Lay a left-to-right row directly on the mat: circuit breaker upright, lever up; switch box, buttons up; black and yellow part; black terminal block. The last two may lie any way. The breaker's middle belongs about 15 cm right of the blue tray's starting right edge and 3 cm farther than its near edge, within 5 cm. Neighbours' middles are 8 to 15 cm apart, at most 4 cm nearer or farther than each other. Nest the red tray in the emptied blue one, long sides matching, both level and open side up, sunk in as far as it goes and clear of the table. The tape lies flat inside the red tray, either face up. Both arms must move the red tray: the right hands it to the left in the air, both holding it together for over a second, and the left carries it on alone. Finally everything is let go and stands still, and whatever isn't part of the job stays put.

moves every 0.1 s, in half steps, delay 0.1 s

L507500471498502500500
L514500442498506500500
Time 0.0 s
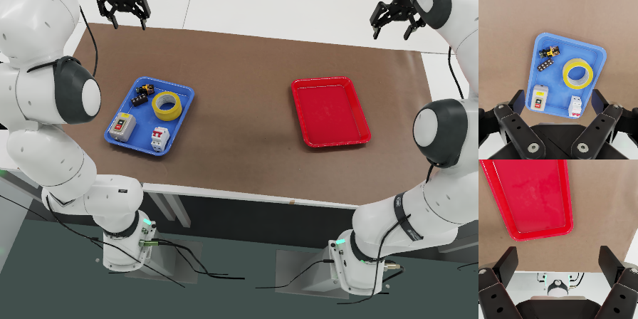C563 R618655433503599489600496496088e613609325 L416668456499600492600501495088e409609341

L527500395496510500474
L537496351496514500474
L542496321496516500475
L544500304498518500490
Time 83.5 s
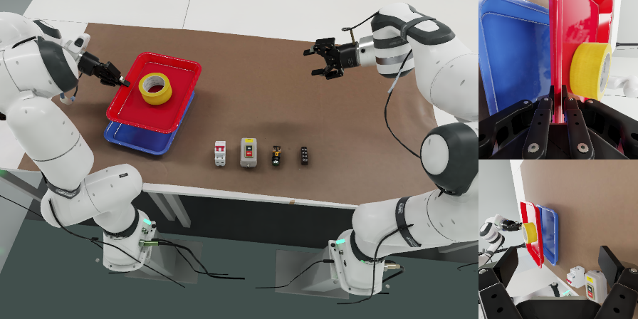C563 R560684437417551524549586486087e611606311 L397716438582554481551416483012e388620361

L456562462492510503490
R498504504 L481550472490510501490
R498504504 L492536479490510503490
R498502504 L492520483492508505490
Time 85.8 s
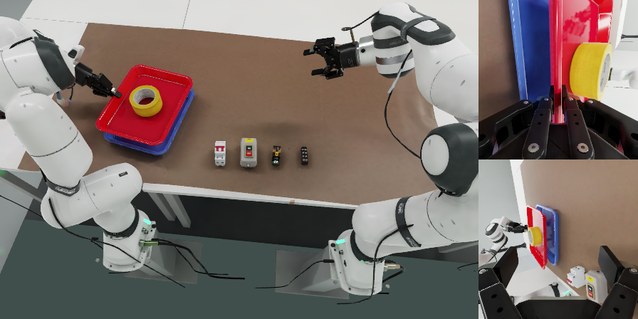C563 R560684438417551524549586486087e611606311 L392725433581553475551415485012e384623365

L505558493503498494490
L504552498506498495490
L504544500508498495490
L504528502508498497490
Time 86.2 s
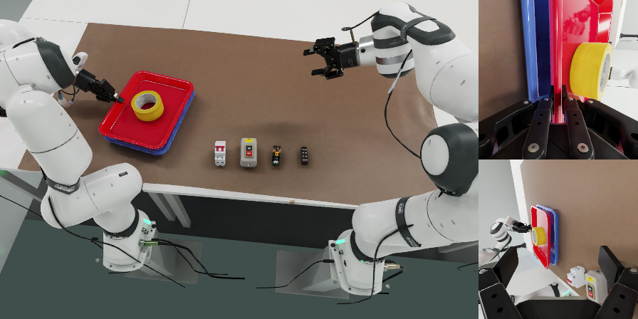C563 R560684438417551524549586486087e611606311 L392731432582551473550414486012e382626367

L504514504508498497490
L504506504508498499490
L504504504508498499490
L504504504508498499490
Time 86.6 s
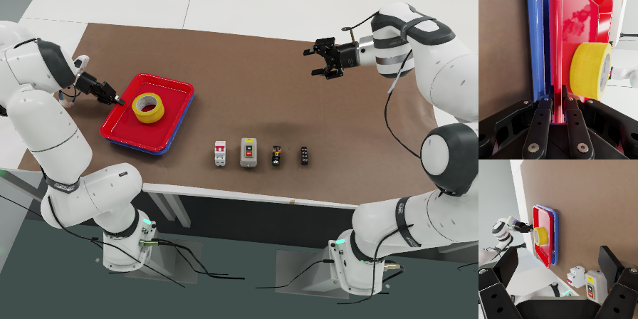C563 R560684438417551524549586486087e611606311 L392734431582551473549414486012e382627368

L504504504508498499490
L504502504506498497490
L506500501506496497490
L506500501
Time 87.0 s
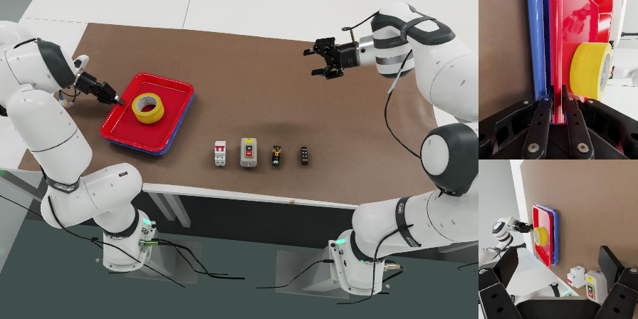C563 R560684438417551524549586486087e611606311 L391734432582552474549414483012e382627368

L506500501
L504500500
hold
hold
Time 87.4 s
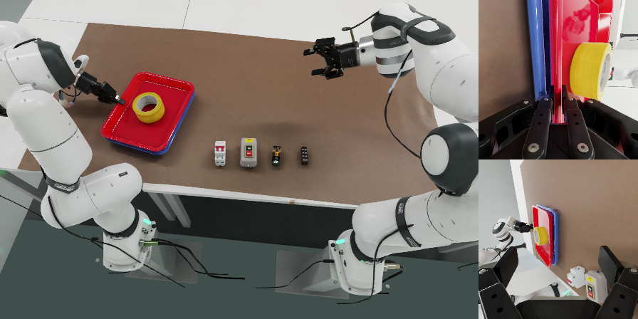C563 R560684438417551524549586486087e611606311 L392734432582551475548414483012e382626368

hold
L502500496500500500514
L502498496498500500506
L492498499498502500506
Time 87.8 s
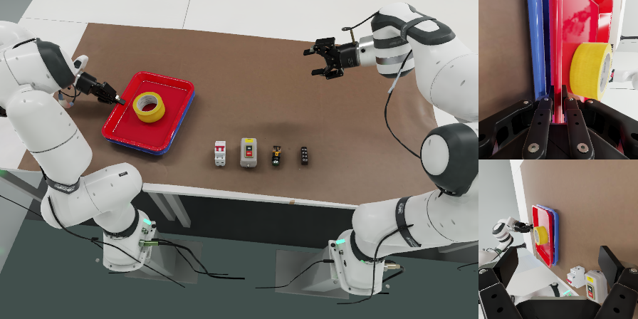C563 R560684438417551524549586486087e611606311 L392733432583551477548414483019e382626367

L480502502
L470506505
L463504508
L459504512
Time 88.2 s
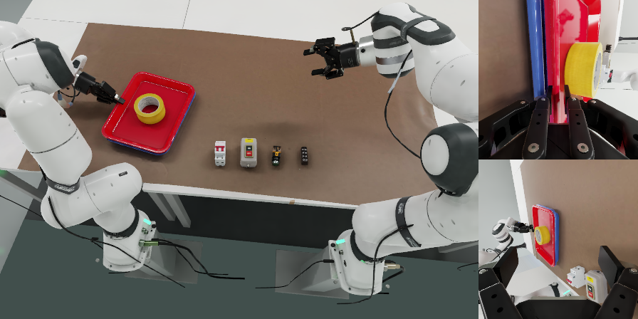C563 R560684438417551524549586486087e611606311 L392733432583551478548414483018e382626367

L453502515
L440486520
L428472522496506502500
L424444522496506502500
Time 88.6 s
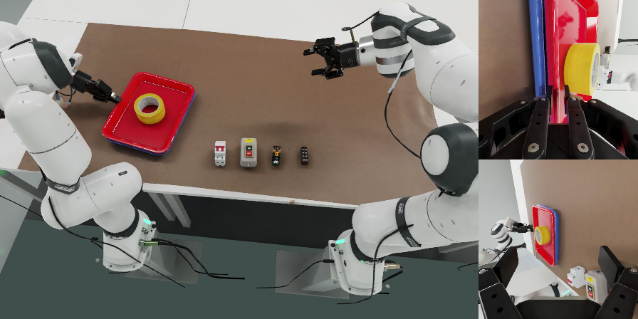C563 R560684438417551524549586486087e611606311 L387729434584551480548414482018e381626366

L425420518494506503500
L437420515492506505540
L449428509491506507540
L464458504491506509540
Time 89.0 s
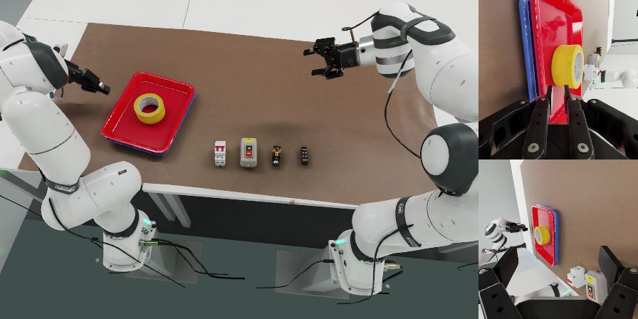C563 R560684438417551524549586486087e611606311 L381716436585549480546413481030e379626365

L472482499489506509540
L476500497489506509540
L477506494489506509533
L477508494489506509521
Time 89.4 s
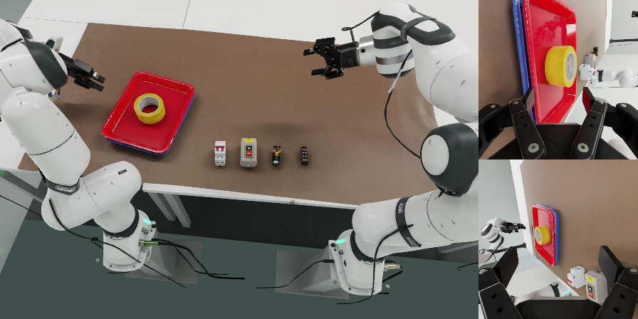C563 R560684438417551524549586486087e611606311 L380713437585549480546413481079e379625364

L477508494491506509509
L478508498493504507500
L482508502494504505500
L488508503
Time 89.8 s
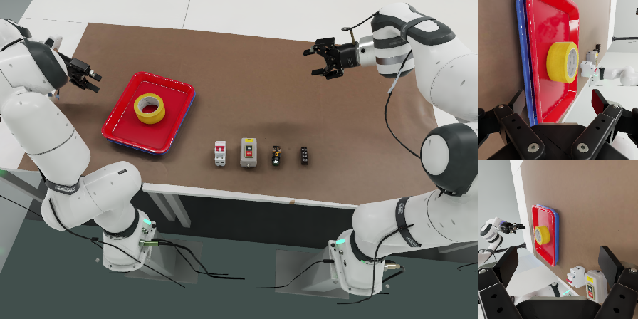C563 R560684438417551524549586486087e611606311 L378713436583551477548414483088e379625365

L494508505
L500506504
L502504502
hold
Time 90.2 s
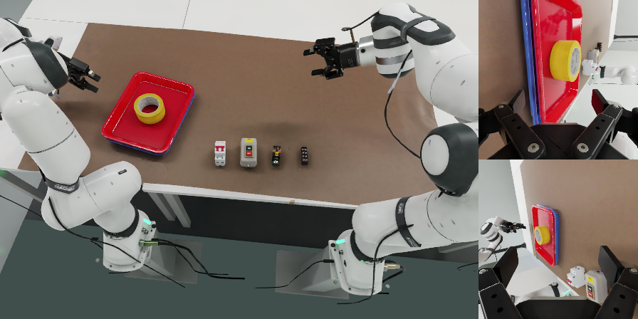C563 R560684438417551524549586486087e611606311 L377715437582551475548414484088e378627366

hold
L500496498
L500496498
L502496498
L502496498
L502496498
L502496498
L502496498
L502496498
L502498498
hold
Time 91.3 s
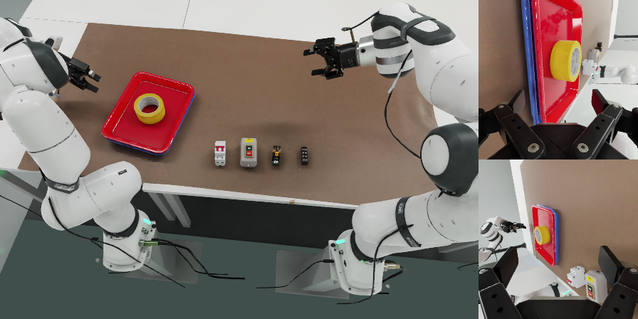C563 R560684438417551524549586486087e611606311 L377714437582551475548414483088e378627367

hold
hold
hold
hold
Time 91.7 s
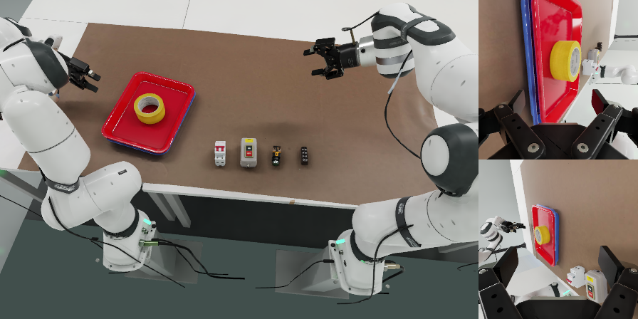C563 R560684438417551524549586486087e611606311 L377714437582551476549414483088e378627366

hold
hold
hold
hold
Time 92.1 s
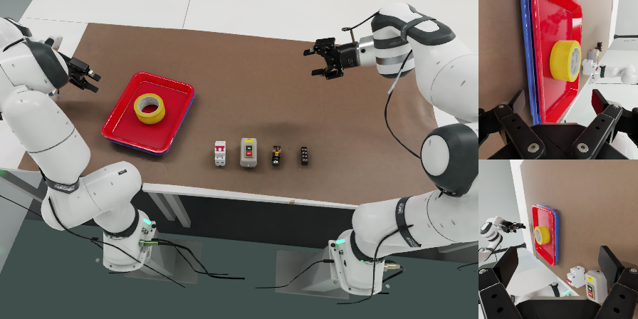C563 R560684438417551524549586486087e611606311 L377714437582551476548414483088e378627366

done
